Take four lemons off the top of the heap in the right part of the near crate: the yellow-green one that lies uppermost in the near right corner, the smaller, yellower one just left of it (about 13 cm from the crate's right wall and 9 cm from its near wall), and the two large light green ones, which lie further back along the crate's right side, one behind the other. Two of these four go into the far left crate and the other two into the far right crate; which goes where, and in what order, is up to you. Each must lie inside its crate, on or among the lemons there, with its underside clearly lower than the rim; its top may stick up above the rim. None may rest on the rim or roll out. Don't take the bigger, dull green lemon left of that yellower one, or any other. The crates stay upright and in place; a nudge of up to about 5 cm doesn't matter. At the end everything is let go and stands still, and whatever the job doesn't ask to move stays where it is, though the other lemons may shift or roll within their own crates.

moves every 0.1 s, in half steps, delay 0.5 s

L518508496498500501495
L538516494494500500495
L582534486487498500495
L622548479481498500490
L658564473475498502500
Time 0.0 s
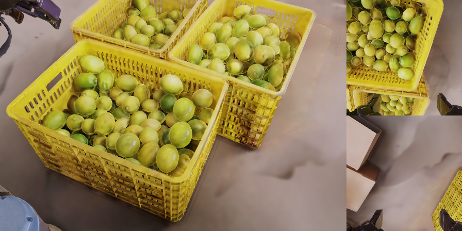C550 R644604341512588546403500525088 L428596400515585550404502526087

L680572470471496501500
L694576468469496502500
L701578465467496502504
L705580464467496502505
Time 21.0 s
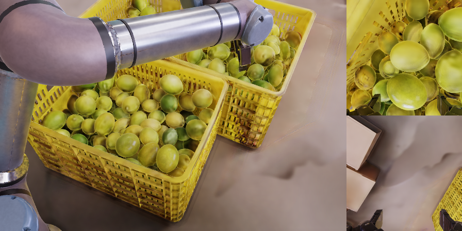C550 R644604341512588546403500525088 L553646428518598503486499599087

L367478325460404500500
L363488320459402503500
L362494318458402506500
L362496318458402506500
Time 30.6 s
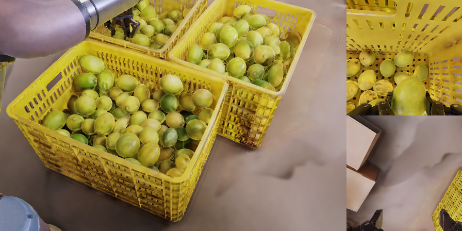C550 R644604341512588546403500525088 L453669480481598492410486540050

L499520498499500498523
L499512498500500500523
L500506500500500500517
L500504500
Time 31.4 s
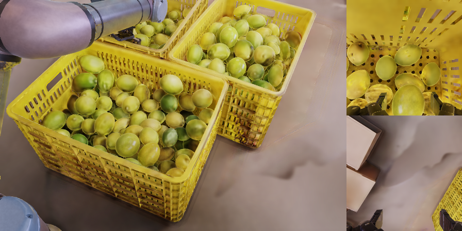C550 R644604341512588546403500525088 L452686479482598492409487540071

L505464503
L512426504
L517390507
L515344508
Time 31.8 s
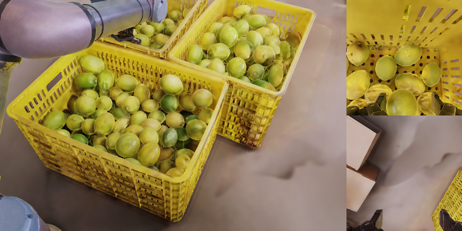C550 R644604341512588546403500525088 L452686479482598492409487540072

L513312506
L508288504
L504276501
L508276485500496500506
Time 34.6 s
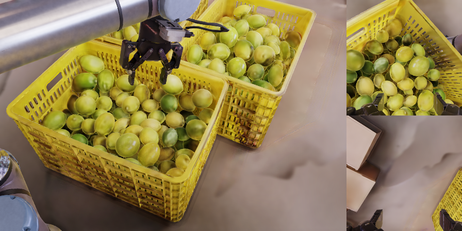C550 R644604341512588546403500525088 L486628379480594472412470463078

L498540482
L499520490
L500508494
L501502496
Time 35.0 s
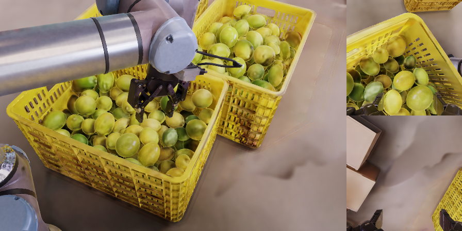C550 R644604341512588546403500525088 L490639361479593469419466452078

hold
hold
hold
hold
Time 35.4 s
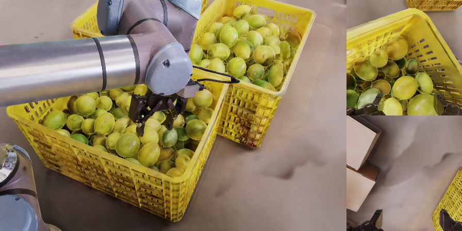C550 R644604341512588546403500525088 L490646358480593469420466451078

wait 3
L496516495503500501500
L492534490506502504500
L487560481508502504500
L484582476508502506500
L483582474506502504500
L484578476
L486564482
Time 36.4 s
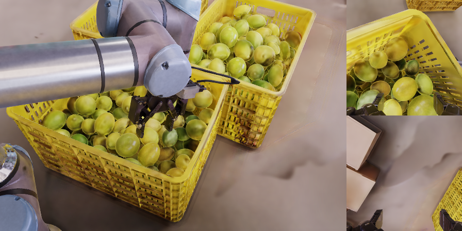C550 R644604341512588546403500525088 L490646358480593469420466451078

L487554485
L493538492500500500460
L497524497500500500460
L502512499500500500460
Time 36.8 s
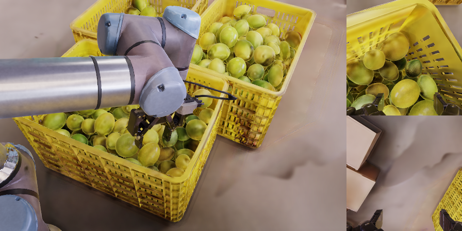C550 R644604341512588546403500525088 L489654355478593472420466451078

L505504503
L503502503500500500466
L500502500501500502480
L498502501501500502483
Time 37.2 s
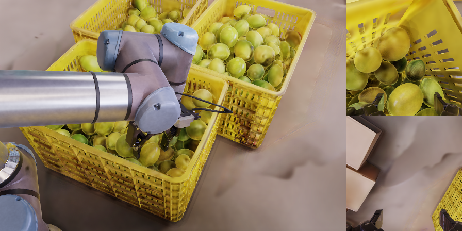C550 R644604341512588546403500525088 L487661353477593472420466451078

L498502501500500500483
L502486506500500500483
L505472509
L514438518
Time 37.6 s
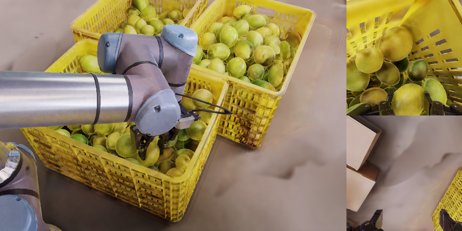C550 R644604341512588546403500525088 L488662353478593472420466451049

L521408527
L519364525
L515328520
L507316529500502500490
L501312542501504497490
L493346587503512495490
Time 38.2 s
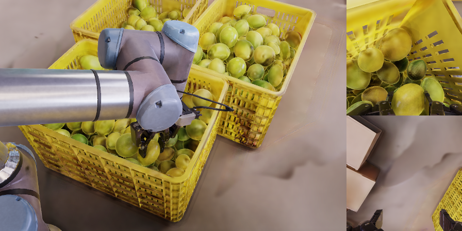C550 R644604341512588546403500525088 L489657354478593472420466451048

L486380631502518493490
L480428671504524492490
L477462699505528490490
L476488716505532490490
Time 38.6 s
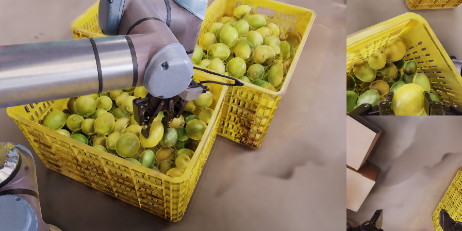C550 R644604341512588546403500525088 L491641357477593472420466451048

L475502725505532490490
L474510729505534490490
L476514733505534490490
L474516734505534490490
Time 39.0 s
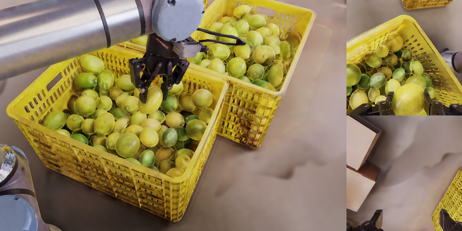C550 R644604341512588546403500525088 L489624373478594475415469457048

L474518734505534490490
L474518734508534491490
L474518734508534491490
L474518734508534491490
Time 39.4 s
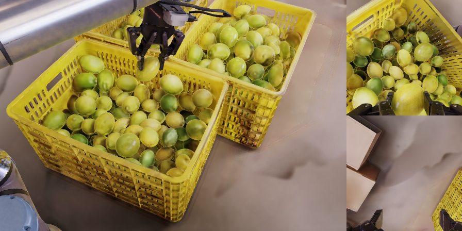C550 R644604341512588546403500525088 L487624397479596479410473467048

L474518734506534492490
L475518719506532494490
L475518706506530494490
L478514665505524496490
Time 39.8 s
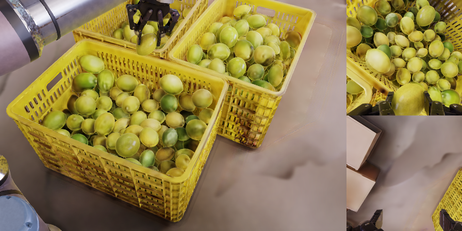C550 R644604341512588546403500525088 L484626424480597484405477480048

L482512632503520497490
L487508588501512497490
L492506553502508499490
L495504529
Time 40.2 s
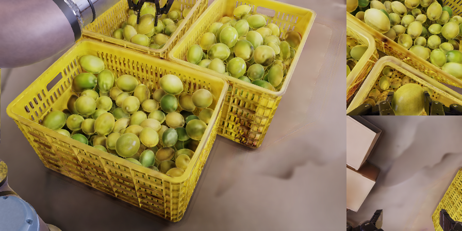C550 R644604341512588546403500525088 L482628452482598490402481493048

L496502514
L498502507
L497502505
L499502503
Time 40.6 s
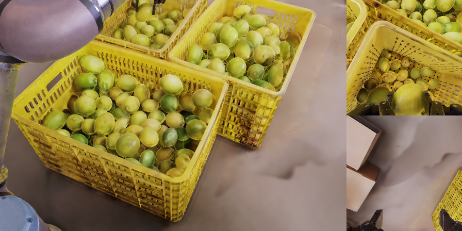C550 R644604341512588546403500525088 L480629469483598493401483501048

hold
hold
hold
hold
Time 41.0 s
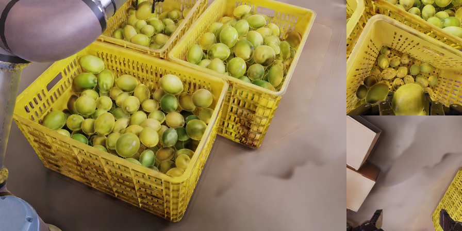C550 R644604341512588546403500525088 L479629472483598494402483503048

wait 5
L500520500
L500544500
L503592501
L503634501
L503668501499500498490
L502690499
L501700497
L499704498
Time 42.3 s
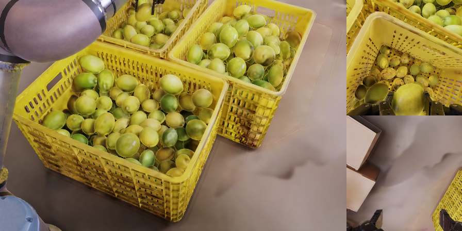C550 R644604341512588546403500525088 L479632472482598494402483503048

L495684497
L492664496
L490626495
L490598495
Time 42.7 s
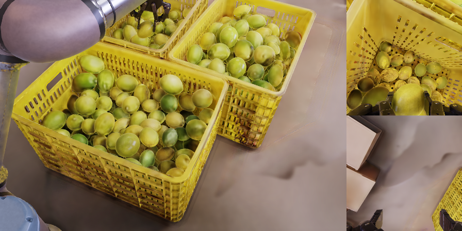C550 R644604341512588546403500525088 L480650472483598494401483502048

L492566496498500501525
L495544497498500501525
L496526499498500501525
L497516499500500500525
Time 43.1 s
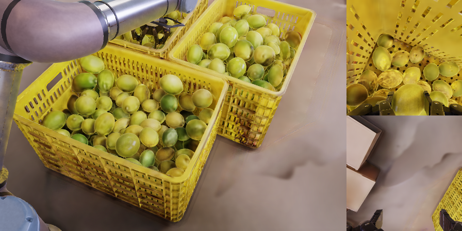C550 R644604341512588546403500525088 L479674472483598494401484502048

L497510499500500500519
L498508501
L498506501
hold
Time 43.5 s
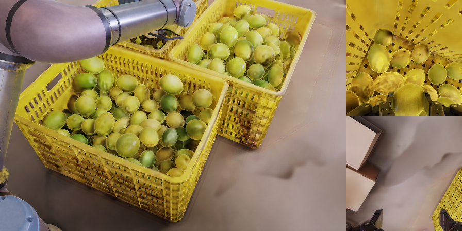C550 R644604341512588546403500525088 L479681471483598493401483502054

hold
L503484501
L505466503
L509432503
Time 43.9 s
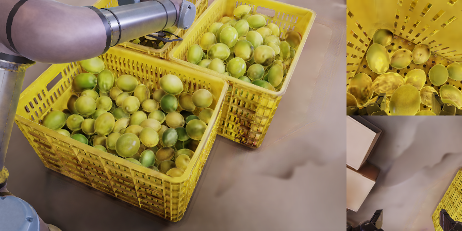C550 R644604341512588546403500525088 L478682471483598493401483502073

L512402504
L512360504
L511326503
L508302499
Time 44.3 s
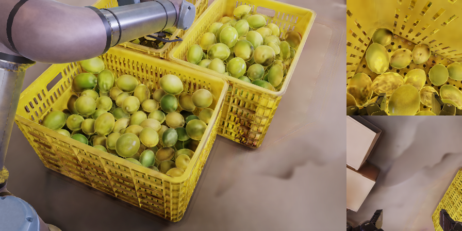C550 R644604341512588546403500525088 L478683471483598493401483502073

L506288498
L499282484501500496514
L493282471502500493514
L484302452504500488514
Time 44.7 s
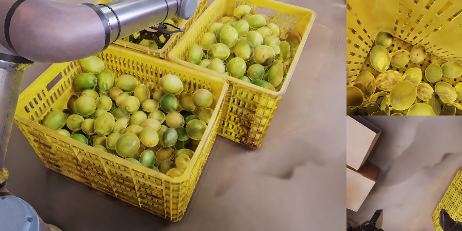C550 R644604341512588546403500525088 L479671472483598493401483503073

L479324437506500485514
L477362438506500485500
L479394442506500487500
L484432457505500490500
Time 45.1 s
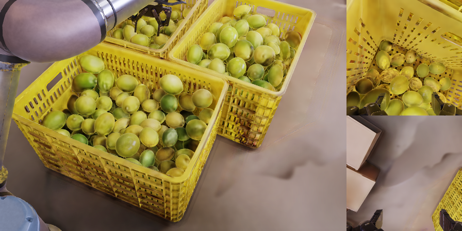C550 R644604341512588546403500525088 L480650472483598493401483502073

L489458472503500495500
L494474483
L497484490
L498490494
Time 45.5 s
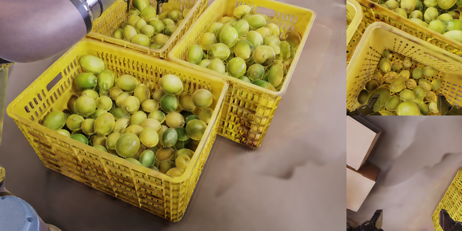C550 R644604341512588546403500525088 L478629466488599495401489502087

L499492496
L499494496
L501496497
hold
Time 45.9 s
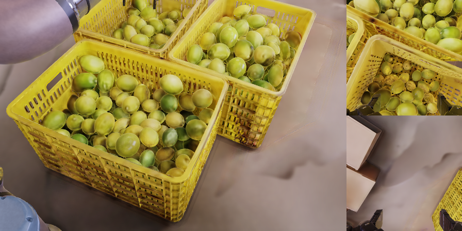C550 R644604341512588546403500525088 L476623462491600496400491502087

hold
hold
hold
hold
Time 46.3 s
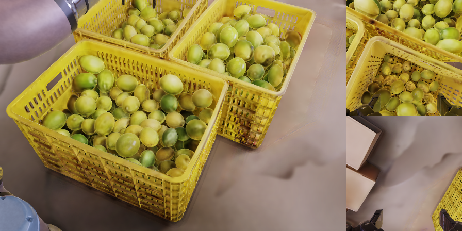C550 R644604341512588546403500525088 L476622461491600496400491502087

hold
hold
hold
hold
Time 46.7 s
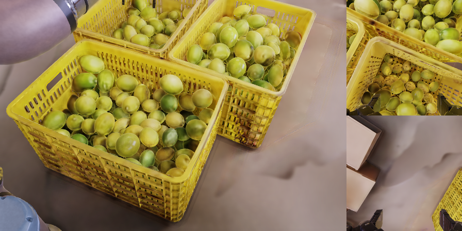C550 R644604341512588546403500525088 L476622461491600496400491502087

hold
hold
hold
hold
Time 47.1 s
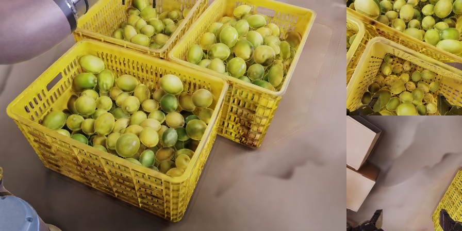C550 R644604341512588546403500525088 L476622461491600496400491502087

hold
hold
hold
hold
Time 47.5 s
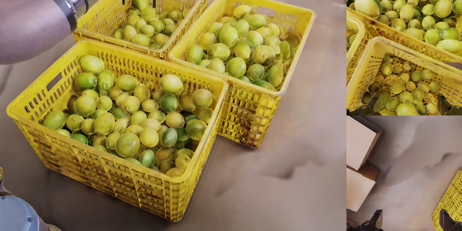C550 R644604341512588546403500525088 L476622461491600496400491502087

done
